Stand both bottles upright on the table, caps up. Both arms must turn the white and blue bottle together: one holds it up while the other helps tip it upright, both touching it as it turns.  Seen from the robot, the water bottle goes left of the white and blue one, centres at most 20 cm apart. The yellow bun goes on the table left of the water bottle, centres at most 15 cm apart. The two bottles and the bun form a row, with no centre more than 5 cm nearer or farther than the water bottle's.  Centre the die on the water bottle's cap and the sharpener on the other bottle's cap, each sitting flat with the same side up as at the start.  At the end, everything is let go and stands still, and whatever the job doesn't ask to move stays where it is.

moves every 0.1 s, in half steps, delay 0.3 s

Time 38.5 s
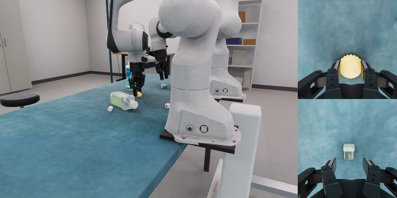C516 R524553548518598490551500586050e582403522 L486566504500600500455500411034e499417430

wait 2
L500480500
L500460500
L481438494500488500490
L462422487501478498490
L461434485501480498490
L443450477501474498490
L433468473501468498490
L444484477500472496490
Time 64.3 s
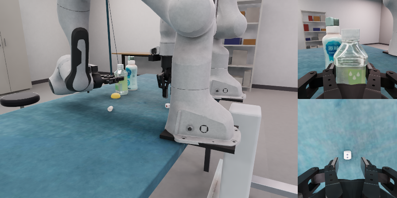C516 R522555456500600501570500571042e576403499 L464546514578499562562500422047e462450423

R488540497 L501504498
R486538496 L501504498
R487536494 L501504498
R485536493 L501504498
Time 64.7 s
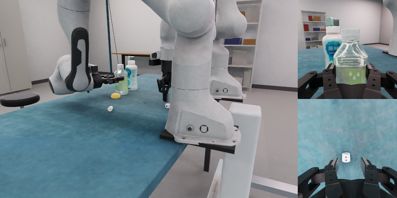C516 R523560456501600500570499571042e571404496 L464546515578499562562500422047e462450423

R485532493 L501504498
R486526492 L501504498
R486522492 L501504498
R486520492 L501504498
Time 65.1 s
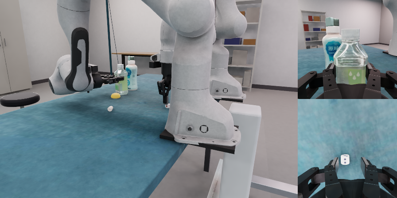C516 R523562457500600501570499571042e568405494 L464546515578499562562500422047e462450423

R486518492 L501504498
R486520492 L502504496
R488520492 L502502496
R493518497 L502502496
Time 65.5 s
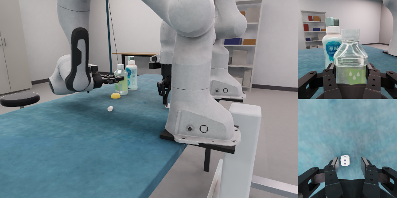C516 R523563457500600501570499571042e567405493 L464546515578499562562500422047e462450423

R496512500 L502502496
R499504502 L502502496
L502502496
R502494501 L502502496
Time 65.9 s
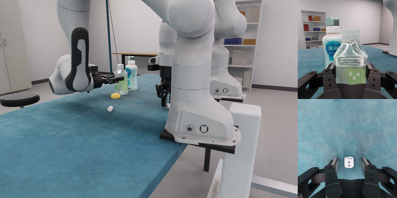C516 R521565456500600501570499571042e564406492 L464546515578499562562500422047e462450423

R503492499 L502502496
R503492499 L502502496
R503492499 L502502496
R503492499 L502502496
R503492499 L502502496
R503492499 L502502496
R504494502 L502502496
R505496502 L502502496
R506498505 L502502496
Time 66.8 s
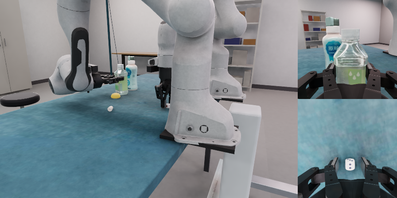C516 R520566455500600501570499572042e562407491 L464546515578499562562500422047e462450423

R506500505 L502502496
R505500504 L502502496
L502502496
L502502496
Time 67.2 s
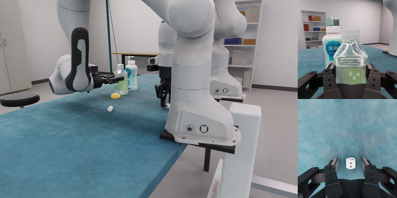C516 R521565455500600501570500572042e563407491 L464546515578499562562500422047e462450423

L502502496
L502502496
R498500499500500500460 L502502496499500502538
R498500499500500500460 L502502496499500502538
R498500499500500500460 L502502496499500502538
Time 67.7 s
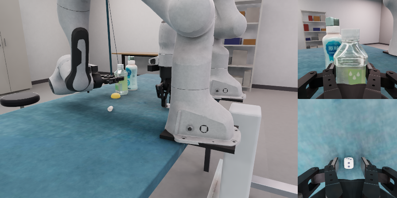C516 R521565456500600501570499572042e563407491 L464546515578499562562500422047e462450423

R498500499500500500472 L503500497500500500532
R498502499500500500484 L509492495501502498518
R498502499500500500484 L509492495502502496505
R498502499500500500484 L509492495
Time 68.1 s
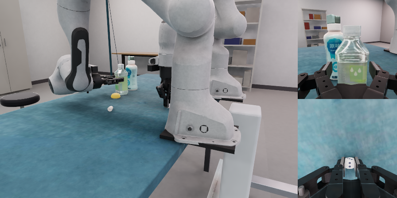C516 R521565456500600501570499572016e563407491 L463547515578501563563500422067e462450423

L509492495
L507492494
L504494495
L502496496
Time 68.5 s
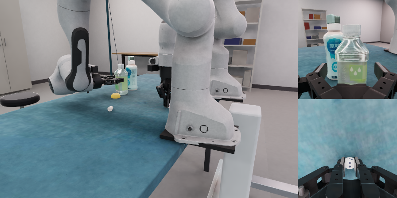C516 R521565456500600501570499572016e563407491 L463547515578501563563500422085e462450423

hold
hold
R497480501 L494498495
R497460501 L491496491
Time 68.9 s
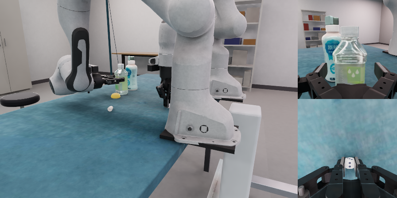C516 R521565456500600501570499572016e564406492 L464546514578500562562500422085e462450423

R484436512500510500490 L487496490
R472416525497518501490 L485494489
R466414531497522501490 L483494490
R457420542497524503490 L483492490
R452430549497526501490 L481492489
R447440555496530500490 L479492488
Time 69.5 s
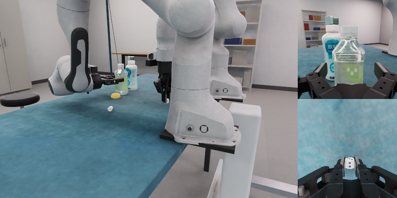C516 R518559457501600502574498567016e570404496 L463547513578499563563499422085e462450422

R462458542496524498490 L483494490
R458462540496526498490 L481494489
R455462541496528498490 L482494487
R447458546496532498490 L481494485
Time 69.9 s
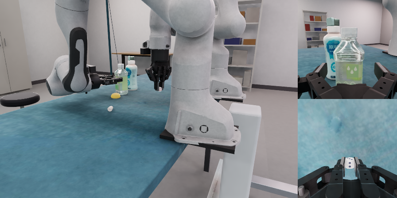C516 R511548465499600502582499557016e579402503 L461546512577499563563499423085e462450422

R457466538496524498490 L482494486
R454464539496524498490 L481496485
R453462542496526498490 L480496482498506504500
R446456548498530499490 L477496479498506504500
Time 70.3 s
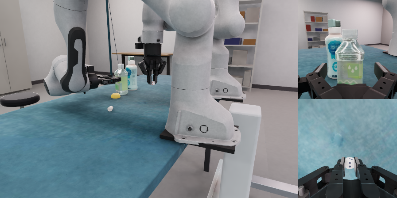C516 R504544471500600502588499547016e582402505 L460545511577499564564500423085e462450421

R457464538498524499490 L480496480497506503500
R455462541498524499490 L478496479497506503500
R453462542498526499490 L479498478497506503500
R445458550498530499490 L476496474497506501500
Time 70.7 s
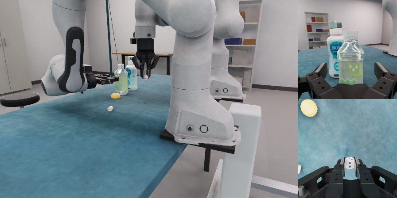C516 R496538479500600501594499533016e582402507 L457545509576498564564501424085e461450420

R456466540498524499490 L481498478496506500500
R453466542500524500490 L481498478496506500500
R449466545500526500490 L480500480495508502500
R442464551501530498490 L478498479495508502500
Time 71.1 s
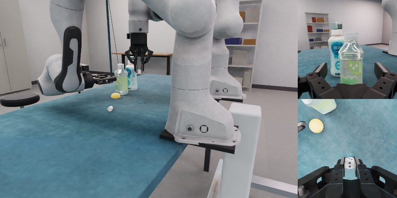C516 R488532486500600501598500520016e582402508 L454544507576498565565501424085e461450419

R451472542501522498490 L481500483496508500500
R447474544501522498490 L481500483496506500500
R442478546501524498490 L484502482494506499500
R435476552502528496490 L482502481494506499500
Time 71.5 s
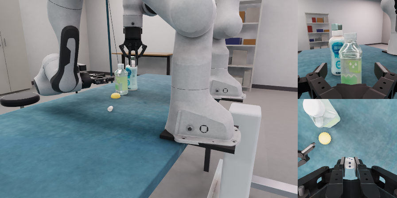C516 R481526492499600500600501506016e582402508 L452543505576499565565502424085e461450418

R445484541502522496490 L486502483494508499500
R445490541502520496490 L485502485496508500500
R449498536502518496490 L487502485496508500500
R452502533502516496490 L486504487496506500500
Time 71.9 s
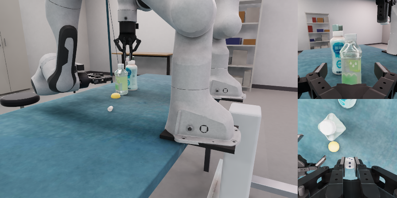C516 R474520499499600500600501493016e580402509 L450543504576499565565502424085e460450417

R458504531502514496490 L486506487494506499500
R463504525502512496490 L489506486494506499500
R473506516502508496490 L490506489495506498500
R478514510499506497490 L490506489496506498500
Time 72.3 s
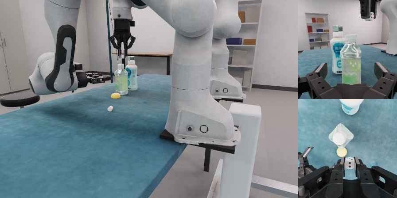C516 R469517504499600500599501484016e576402509 L449542503576499564564502424085e460450417

R483520508 L490506489496506498500
R486526507499504497490 L490506489496508500500
R484530506 L488506488496508500500
R482530505 L488508488496506500500
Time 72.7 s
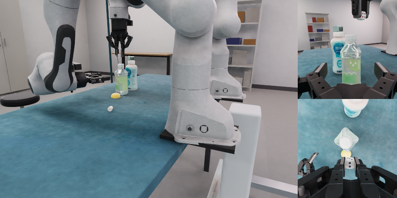C516 R465517508499600500598501478016e573403509 L448542502576499565565502424085e460450417

R481528503500504500490 L490508489495506498500
R481524503 L491508490495506498500
R482518501 L493508490495506498500
R483514499 L492508492496506500500
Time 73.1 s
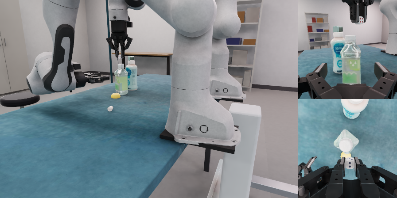C516 R465519509501600501597499477016e571403509 L447542502576499564564502424085e460450416

R485512500 L494508493496506500500
R485512500 L494508495496506498500
R487512501 L495506498
R487512499 L497504501
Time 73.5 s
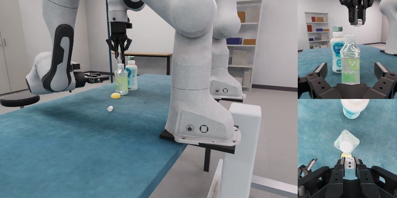C516 R464520509501600501597499476016e570403509 L447542501577500564564501423085e460450416

R492510499 L498502504
R495506498 L500500504
hold
R499498497
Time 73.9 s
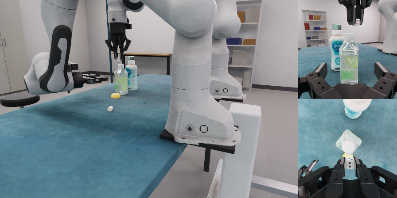C516 R463521509501600501597500475016e569403509 L446543500578500562562500422085e459452416

R502496496
R502496496
R504496495
R504498495
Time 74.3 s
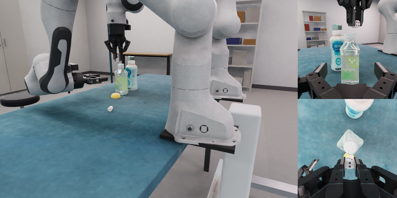C516 R462522510501600501597500475016e567404508 L446543501578500562562500422085e459453416

R503498497
R503498497
R503498497
R503498497
R505498498
R504498500
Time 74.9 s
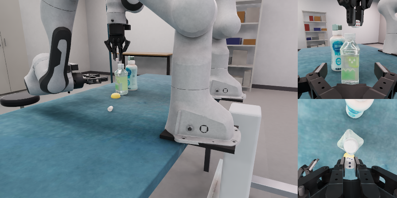C516 R462522509501600501597500475016e567404508 L446543500578500562562500422085e459453416

R504498500
R504498500
R504498500
R504498500
R504498500
R504500500
R504500500
L504500500
R507502514 L504500500
R508504526
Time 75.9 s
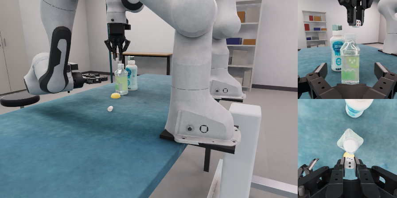C516 R462521509500600500597500475016e568404509 L446543500578500562562500422085e459453416

R507504527
R507508529
R506508527
R505510524
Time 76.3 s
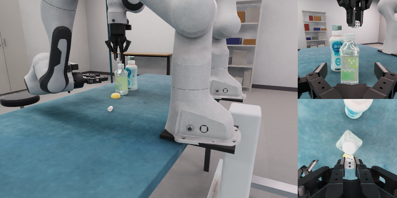C516 R463522510501600500597499476016e568404509 L446543500578500562562500422085e459452416

R503510523
R500508520
R497510516
R495514511
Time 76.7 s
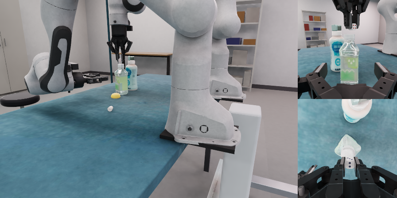C516 R465523514502600500597498476016e569404509 L446542500578500562562500422085e459452416

R493514510
R492512508
R492510508
R490508509
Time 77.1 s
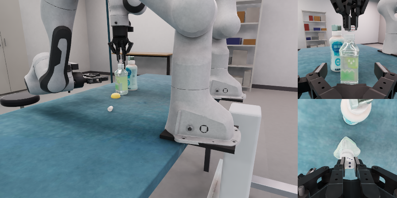C516 R466524515502600500597498476016e569404510 L446542500578500562562500422085e459452416

R490506509
R490506509
R490506507
R494506504
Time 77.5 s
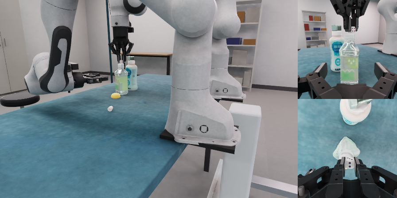C516 R466525515502600500597498476016e569404510 L446542500578500562562500422085e459452416

R496506500
R496506498
R495506496
R497504497
